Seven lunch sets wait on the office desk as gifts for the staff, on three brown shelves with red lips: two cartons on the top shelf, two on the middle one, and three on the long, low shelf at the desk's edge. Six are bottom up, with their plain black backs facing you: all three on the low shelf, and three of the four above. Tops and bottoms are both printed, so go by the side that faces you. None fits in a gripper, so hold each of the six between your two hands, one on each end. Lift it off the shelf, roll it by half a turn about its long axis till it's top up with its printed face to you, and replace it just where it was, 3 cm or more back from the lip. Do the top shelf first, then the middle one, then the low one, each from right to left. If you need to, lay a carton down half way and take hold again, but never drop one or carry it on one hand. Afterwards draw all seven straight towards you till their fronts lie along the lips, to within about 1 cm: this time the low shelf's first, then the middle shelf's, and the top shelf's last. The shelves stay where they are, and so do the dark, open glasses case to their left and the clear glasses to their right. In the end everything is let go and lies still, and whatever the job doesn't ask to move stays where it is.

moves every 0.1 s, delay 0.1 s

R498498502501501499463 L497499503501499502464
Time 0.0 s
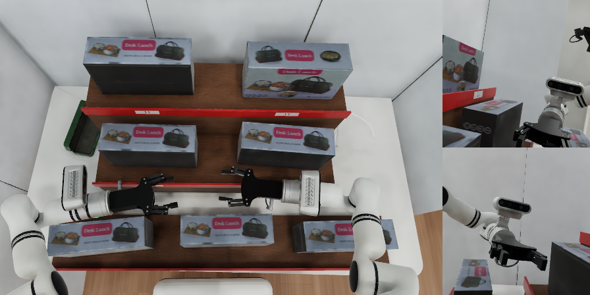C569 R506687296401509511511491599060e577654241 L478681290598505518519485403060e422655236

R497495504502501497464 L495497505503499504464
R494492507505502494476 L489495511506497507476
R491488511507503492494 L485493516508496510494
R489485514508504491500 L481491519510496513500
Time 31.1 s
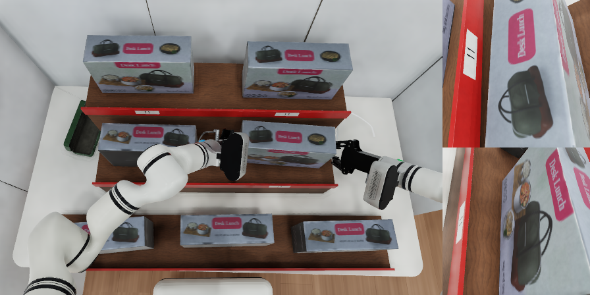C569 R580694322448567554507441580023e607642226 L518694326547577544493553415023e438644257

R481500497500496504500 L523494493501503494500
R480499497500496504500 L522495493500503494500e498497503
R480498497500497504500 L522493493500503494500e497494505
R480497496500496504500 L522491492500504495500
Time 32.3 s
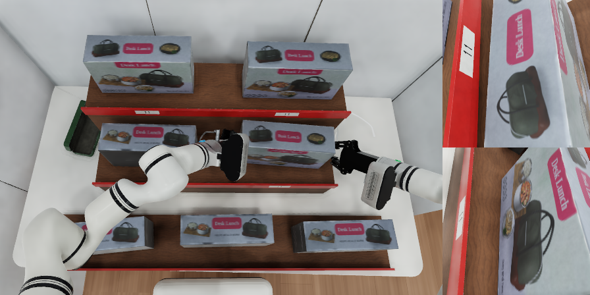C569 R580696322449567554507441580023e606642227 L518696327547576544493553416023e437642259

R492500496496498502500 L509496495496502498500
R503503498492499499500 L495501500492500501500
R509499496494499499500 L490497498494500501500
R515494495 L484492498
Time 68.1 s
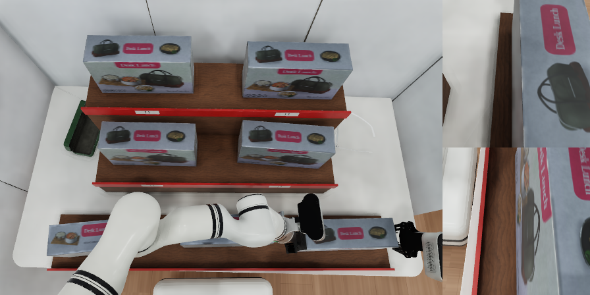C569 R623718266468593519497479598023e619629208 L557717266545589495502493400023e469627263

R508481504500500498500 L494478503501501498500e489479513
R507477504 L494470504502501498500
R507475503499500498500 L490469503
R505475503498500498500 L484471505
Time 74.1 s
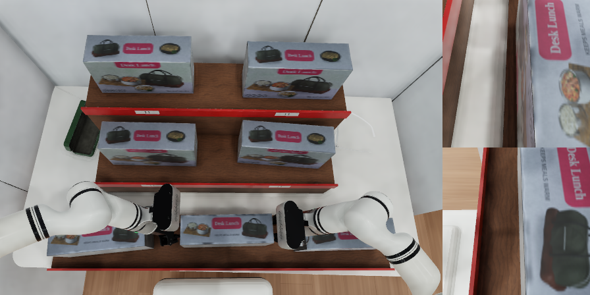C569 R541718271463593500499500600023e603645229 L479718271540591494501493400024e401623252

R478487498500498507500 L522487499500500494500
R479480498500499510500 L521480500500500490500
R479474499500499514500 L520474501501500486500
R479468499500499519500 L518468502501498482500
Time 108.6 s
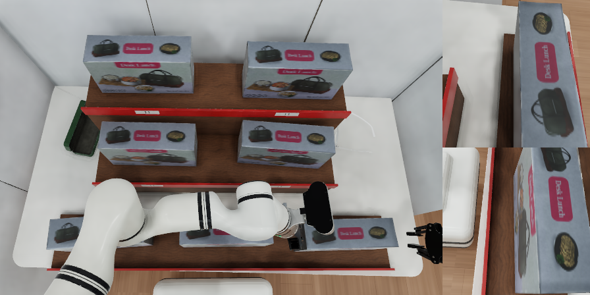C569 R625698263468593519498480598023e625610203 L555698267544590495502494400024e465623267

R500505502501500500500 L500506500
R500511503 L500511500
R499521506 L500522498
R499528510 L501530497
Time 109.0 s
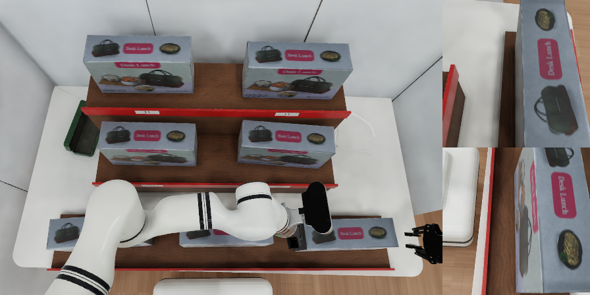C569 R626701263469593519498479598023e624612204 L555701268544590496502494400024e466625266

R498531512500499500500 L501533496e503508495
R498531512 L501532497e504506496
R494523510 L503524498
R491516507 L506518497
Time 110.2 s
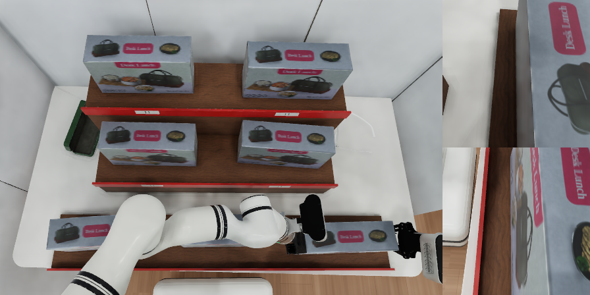C569 R621718265469593520498479598023e622622205 L558718264543590495502493400024e472627262

R487497487500500503500 L513493488500501496500e502491503
R487497489500500504500 L512493490500501496500e503490504
R487497491500500504500e497504492 L512492490500501496500
R487497494500499504500 L512492492500501496500
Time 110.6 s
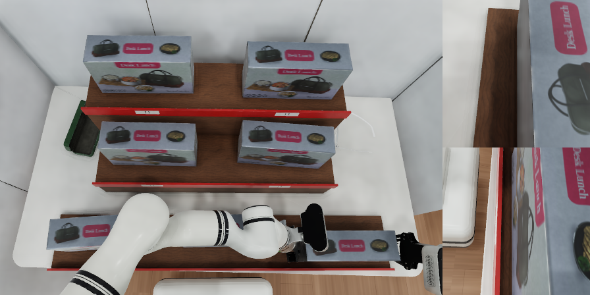C569 R621717259469593520500479598023e621621199 L559718259543590494501493400024e472625263

R486498495500499504500 L511493494500501496500
R487498494500499504500 L512493494500501496500
R487497494500499504500 L512493493500500496500e503491502
R486497495500500503500 L511493493500500496500e504489503
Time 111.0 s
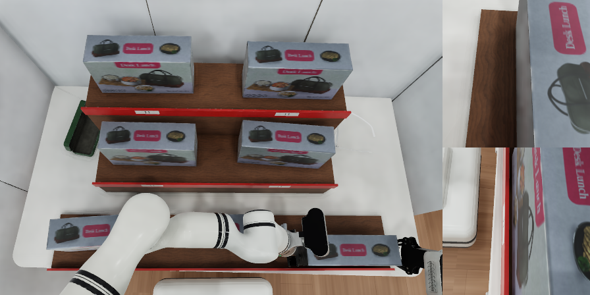C569 R621718257469593520500479598023e621621197 L559718257543590494500493400024e473624263

R486497497500499503500 L511493496500501496500
R488497500500499503500 L512493498499500496500
R488497501500499504500 L513493498499500496500
R487497501500498504500 L513492498500500496500
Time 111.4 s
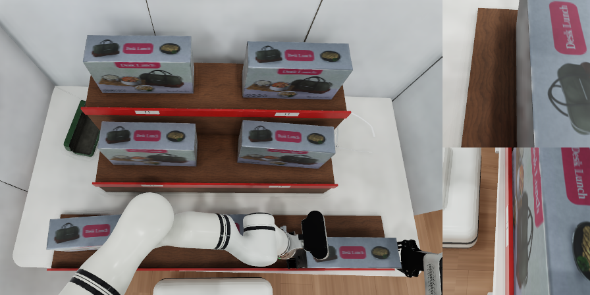C569 R621718255470593520501479598023e621621196 L558719257543590494499493400024e473622264

R487497501500499504500 L512493497500500496500
R486497501500499503500 L511493498499500496500
R486497501500499503500 L511493499499500496500
R487497501501498504500 L512493499499500496500
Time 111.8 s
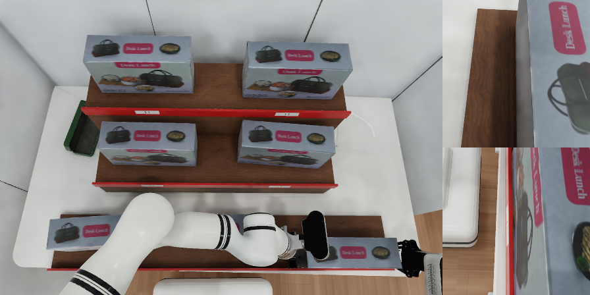C569 R621718255470593520501480598023e621621196 L558718257543590494499494400024e474622264

R487497501501498504500 L512492498500500496500
R486497501500499504500 L511493497500499496500
R485497501500499504500 L511494498500500496500
R486497502500499504500 L511493499500500496500
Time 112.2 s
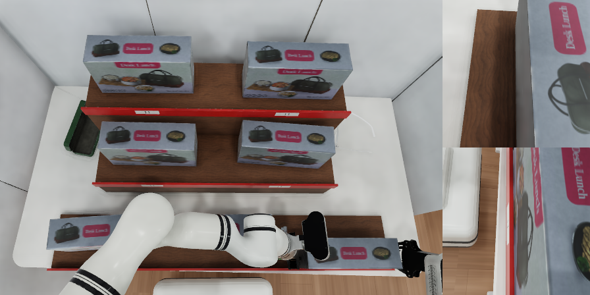C569 R621718255470593520501479598023e621621196 L559718256543590494499494400024e473622264

R495500501500499502500 L504497499499500498500
R504502501500500500500 L498501499499500500500
R510498500 L492497500
R516493500 L487493500
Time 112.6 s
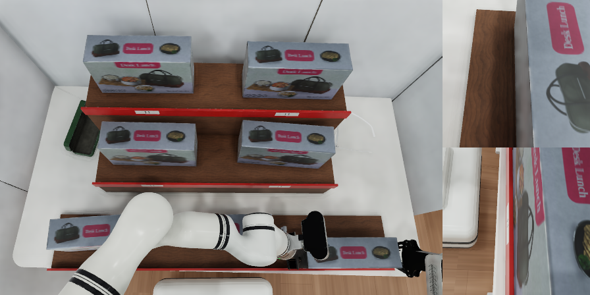C569 R622718255469593520501479598023e621621197 L558718256543590493499493400024e472622264

R514484504499500499500 L488484500501502499500
R509478508498500498500 L494476498501503498500
R507473510498499497500 L492470497
R507470510498499497500 L488468497500502499500
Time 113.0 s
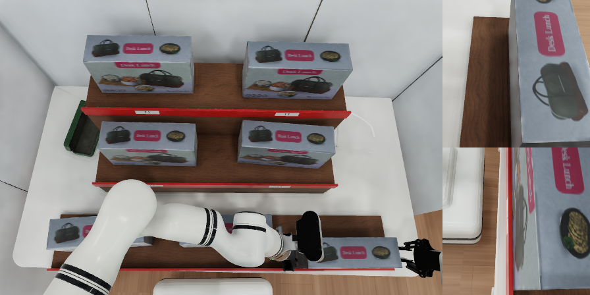C569 R627712255470594517501482598023e622617199 L554710255545589492497493400024e467617268

R503470510497499498500 L482470498499501499500
R498471510497499499500 L477473499498499500500
R490475510497498500500 L472478501498498501500
R485479509496499500500 L470481502498498502500
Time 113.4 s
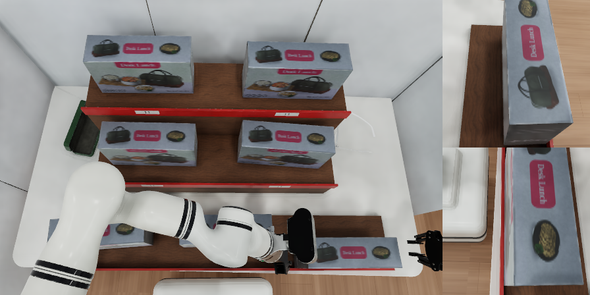C569 R626699259472595511500488599023e625610203 L545697254545589490496491401024e457608273

R477485509497499500500 L468487504
R473488508497499501500 L467490506499498502500
R469492507497499502500e500503508 L465493507
R467494508497498501500e499506509 L465494507
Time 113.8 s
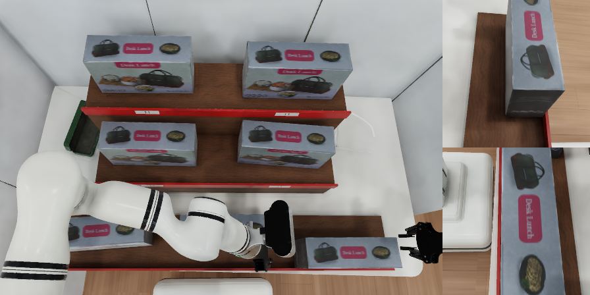C569 R616694262470595506501494600023e625607207 L531693256543590489498489401024e445603274

R464497507497498502500 L466496508500499502500
R464498507498499502500 L467498508
R465500506498499501500 L468499507499499502500e469502494
R465500507498499501500 L467499508
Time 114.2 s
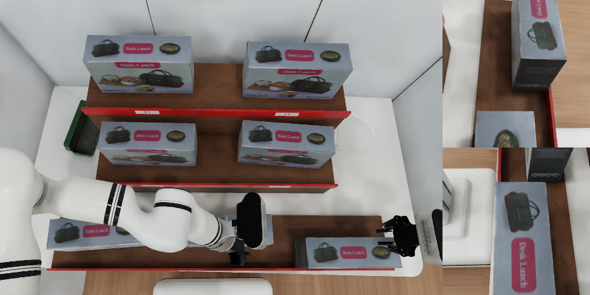C569 R603694264468595502500498600023e625609210 L519691259541590490499489401024e434601274

R464500507498499502500 L469499507
R464500507498498502500 L469500507499498501500
R464501507498498501500 L470500508
R464501507498499501500 L471500508500499501500
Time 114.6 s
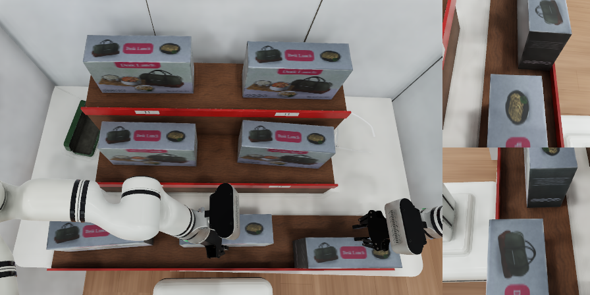C569 R588694267466594498500502600023e624612217 L507691262540591489500488401024e422601270

R464501506498499501500 L471501507
R463502506498498501500e491515522 L471502507499499501500
R463502507498498501500e489516523 L471503507e479507487
R462502506498498501500 L472504508e480508486
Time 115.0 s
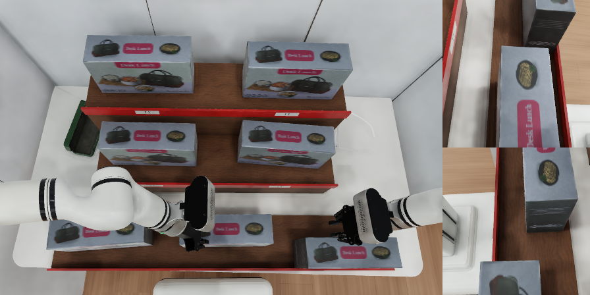C569 R574695270465593494500507600023e621616225 L495692266539591489500488401024e412600266

R463502505498498501500 L473505507499499501500
R463502505498499501500 L474505508
R478501504 L485503504
R480500503500498501500 L486504503499499501500
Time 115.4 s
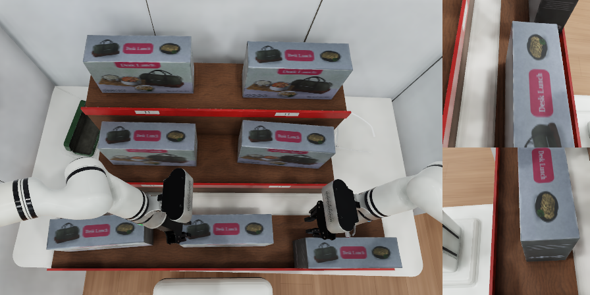C569 R560696272464593490499510599023e617620235 L485694270539592489501488401024e405602261

R479501503499499501500 L485505504
R477501504 L484505505
R487501503 L492503502
R489500502499500500500 L493503502e496507496
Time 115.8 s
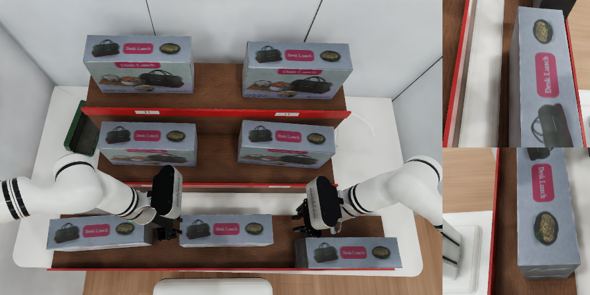C569 R553697273463592489498511599023e614622239 L480695271538592489501487401024e402603259

R488500502 L493503502499499500500
R488500503 L493504501
R490500502 L495503500
R492500502499500501500 L496503500
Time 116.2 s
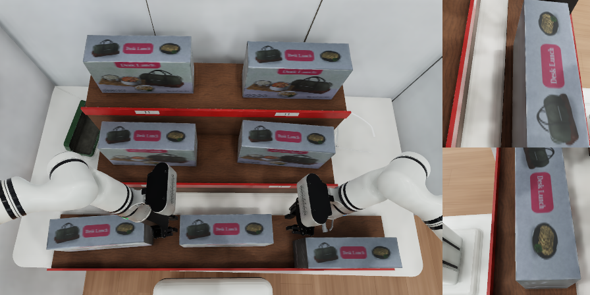C569 R549697274463592488499513599023e612623242 L477697273538592489502487401024e401604257

R493500502 L496502501
R493500501 L496502501
R493500500 L496502501
R493500501 L496502501
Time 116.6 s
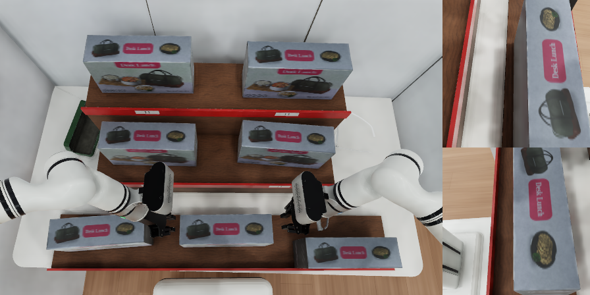C569 R546698274463592487499514599023e610624244 L475698273538592488502487401024e400605257

R495500501 L498501500
R498499501
hold
hold
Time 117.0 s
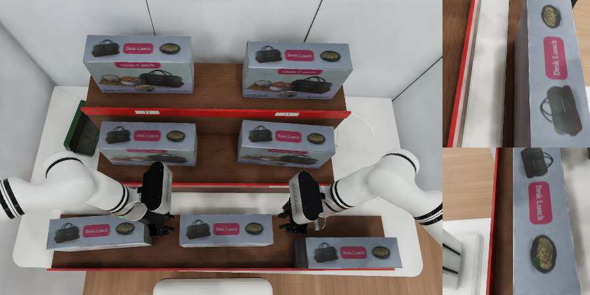C569 R545698274463592487498514599023e609625244 L475698273538592488502487401024e400606256

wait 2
R499505500 L500506499
R499511499 L500511498
R500522496 L500522496
R500530495 L501530495
R500532494 L501533494
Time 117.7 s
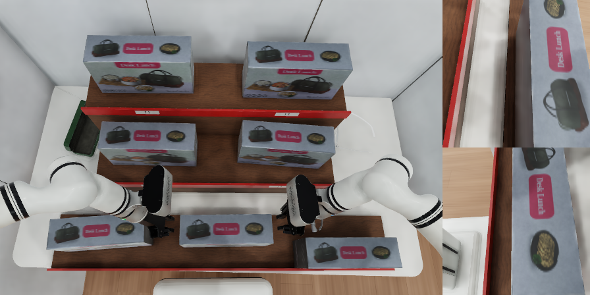C569 R545706274463592487498513599023e608628243 L474706272538592489502487401024e400610256

R499532495 L502532494
R497525496 L505525495
R494518496 L508518496
R490510498 L512510499
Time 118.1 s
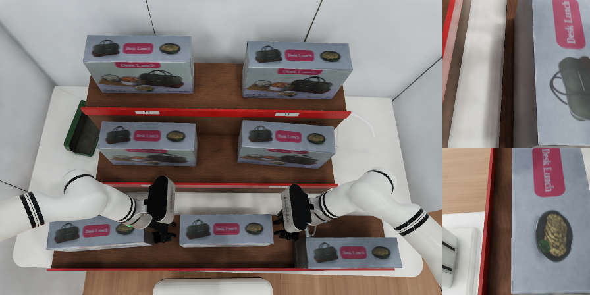C569 R544715272463592487498513599023e607633241 L475716271538592488502487401024e402616256

R488505498 L514505499e509512504
R483499499500499502500 L517499500500501498500e507510502
R481495498500499504500 L518495499500500496500
R484495493500500505500 L516495495500500496500
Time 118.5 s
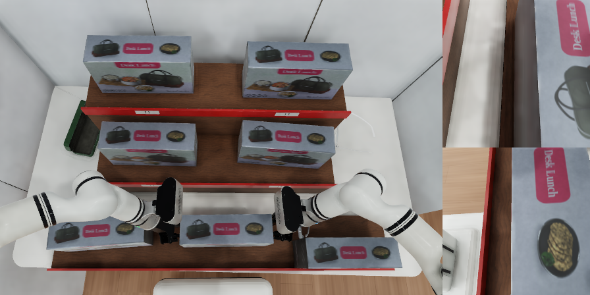C569 R541717272463592487498514599023e605635241 L478718271538592488502486401024e404620256

R485495488500500504500 L515495490500501496500
R486495483499500504500 L515495486500501496500
R486495482500500504500 L515494485500501496500
R487495482500501504500 L515494486501501496500
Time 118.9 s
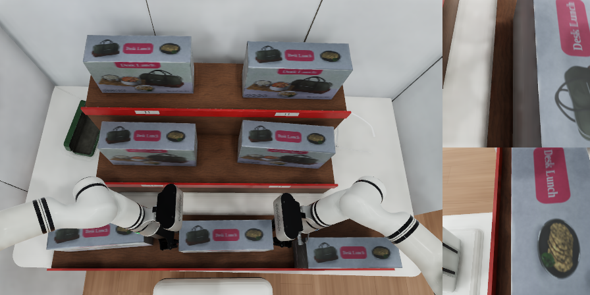C569 R541718266464592486499514599023e606636238 L478718265537592486500485401024e403620255

R487494484500501505500 L515494488501500496500
R487494487500501505500 L515494491501500495500
R487495490500500504500 L515494493501501495500
R487495492501500504500 L515494495501500496500
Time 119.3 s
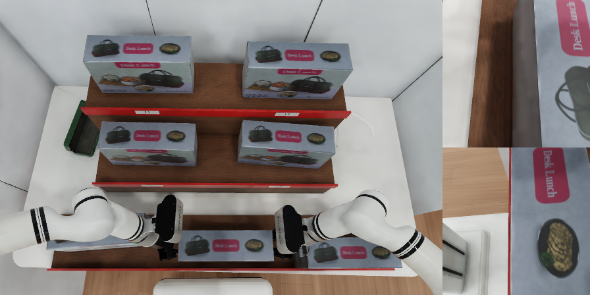C569 R541718261463592486500515599023e608636234 L478718260537592486500486401024e402620254

R487495493501500504500 L515494496501500496500
R487495493500500504500 L515494496501500495500
R487494494500501504500 L515494495501500495500e499506496
R487494493500501504500 L515494495500500496500
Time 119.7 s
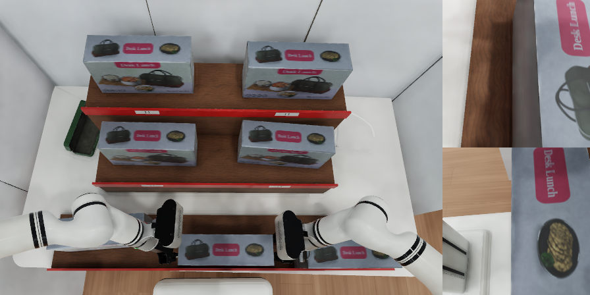C569 R541718258463592487500514599023e609637232 L478718258537592487499486401024e401620253

R487495494501500504500 L515494496500500496500
R487495497501500504500 L515494498500500496500
R486495499500500504500 L515494499500500496500
R486495499500500504500 L515494499500500496500
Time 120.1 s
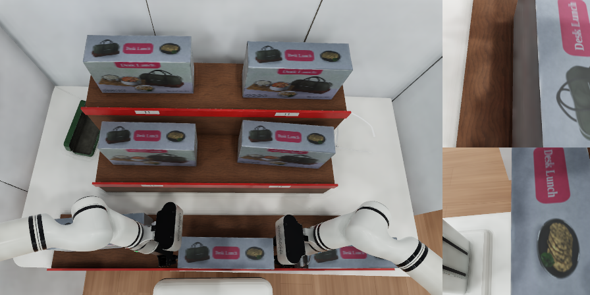C569 R541718256463592488501514599023e610637230 L478718257537592487499486401024e401621253

R486495499500500504500 L515494499500500496500
R486495499500500504500 L515494499501500496500
R486495499500500504500 L515494499501500496500
R486495499500499505500 L515494500500500495500
R486494499500499505500 L515494500500500495500
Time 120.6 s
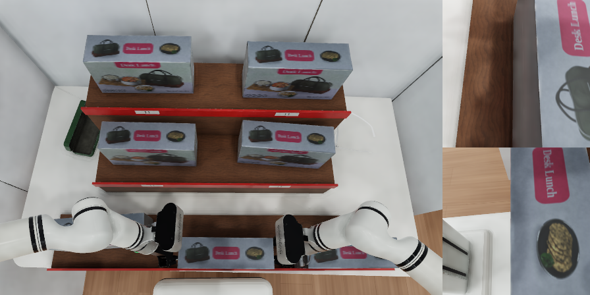C569 R541718257463592487500513599023e610637230 L478718257537592487499486401024e401621253

R487494499500501504500 L515494501500500496500
R495498499500501502500 L506498501500500498500
R504503500500500500500 L498502501500500500500
R509498501 L491498501
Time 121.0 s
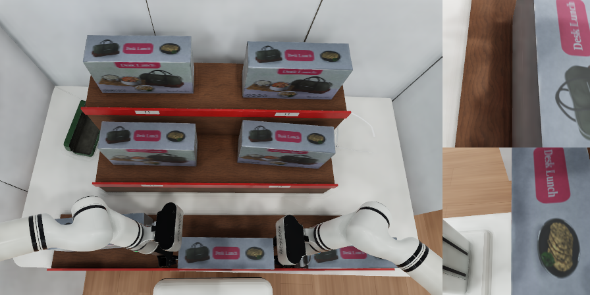C569 R541718256463592488501513599023e610636230 L478718257537592486499486401024e400620252

R513493501 L485494501
R513486506500500499500 L487486498500500499500
R509479509501500498500 L493479496500500498500
R506473513502499498500 L491474494499501498500
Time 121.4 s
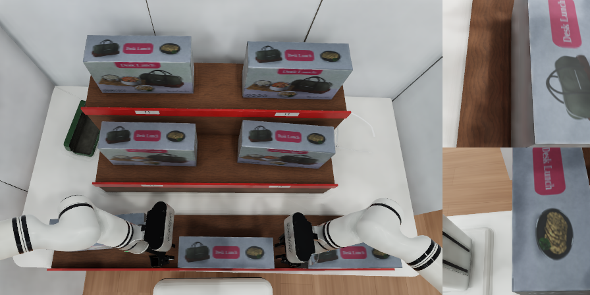C569 R545714258463592488501514599023e612633230 L474714257538591486498486401024e396616250

R506470514501499498500 L486472494498501498500
R502470515501499498500 L481472494
R497472514 L478474495
R488477512501498499500 L474479497499498501500
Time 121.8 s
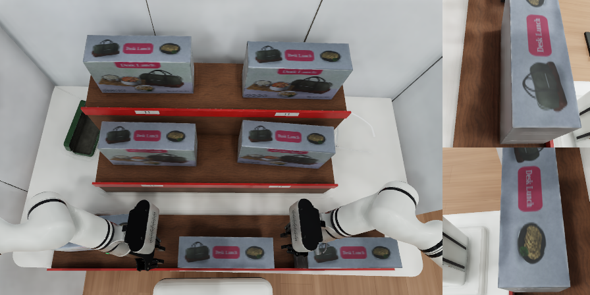C569 R546702263465593488500512599023e613626237 L468702254540590484496485401024e391607244

R482481511 L470482499500498502500e488484476
R473486508501498501500 L467487501501498503500e489487475
R468490506501498502500 L467491501501498502500
R466495504 L467494503501498502500
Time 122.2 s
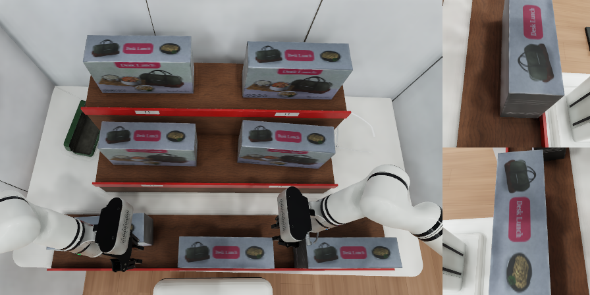C569 R538694268465593489499511599023e609624246 L456695255539591486498486401024e386600236

R465497504501499502500 L468496504502497503500
R464498503 L469498505502497503500
R464500502501499502500 L469499505502498502500
R464500502 L470499505502498502500
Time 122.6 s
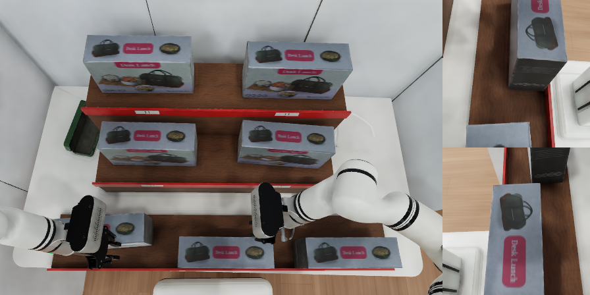C569 R524693270464593490498510599023e600626254 L443694257536593490500489401024e383594228

R464500501500498502500 L470499504502498502500
R464501501 L470499505502498502500e497500485
R464502501 L470500504501498502500e498502486
R463501501501499501500 L471501503501498502500
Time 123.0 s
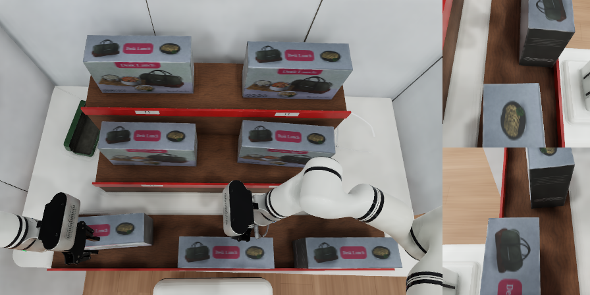C569 R508694271462592489496510599023e587628261 L428693261533594494503493400024e382592222

R463501500 L472501504502498502500
R464502500 L471501504
R464503500501498501500 L472502504501498501500
R464503500 L473502504501498501500
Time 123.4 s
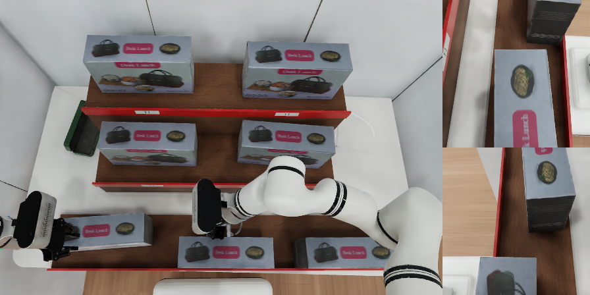C569 R493695273461592490495508600023e575628266 L416694263531595497504496400024e381592218

R464503499 L473503504502499501500
R464503499 L473504504e498512494
R464503499500499501500 L474504504501498501500e498514496
R479502499 L486503501
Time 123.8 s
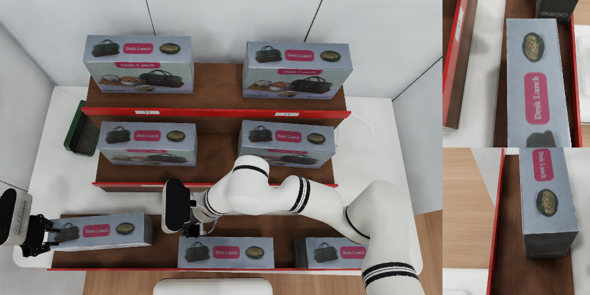C569 R481696273461592490495508600023e564628268 L406694265529596500505498400024e381594217

R482501499 L488503501
R479502501501499500500 L484504503
R477501499 L484504503501499500500
R487500498 L493503501
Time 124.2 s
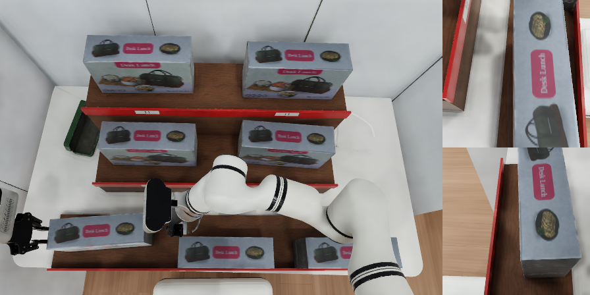C569 R472697274461591491493507600023e556627268 L399696266529596501506499400024e381597217

R489500499 L494502501
R488501501 L493502502
R488501500e492492502 L493503502500500501500
R491501499e495491503 L495503501
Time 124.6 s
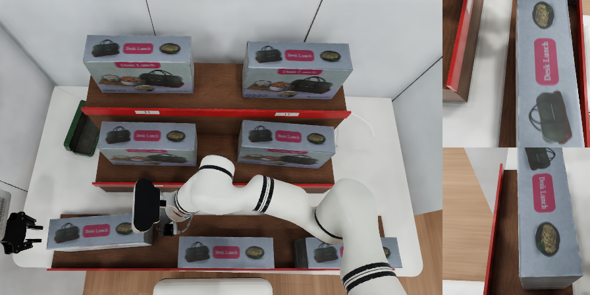C569 R467697274460591491493507599023e551625268 L395696267528596501507500400024e381598217

R493500501 L495502501
R494500501 L496502501
R493500499 L497502500
R493500499 L496503500
